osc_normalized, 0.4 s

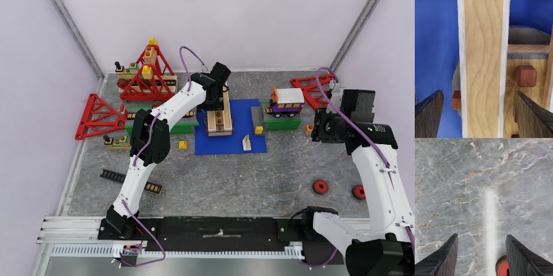R 268 -332 201, 64 -4 -77, -7 -100 0, 37. L 463 24 72, 49 2 -87, 5 -100 0, 54. Camera -110 4 850, 49 3 -87, 1 -100 -3

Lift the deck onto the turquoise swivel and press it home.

[-0.035, 0.171, -0.035, 0.000, -0.004, 0.104, 0.13, -0.035, -0.007, 0.094, 0.000, 0.000, 0.000, -0.28]
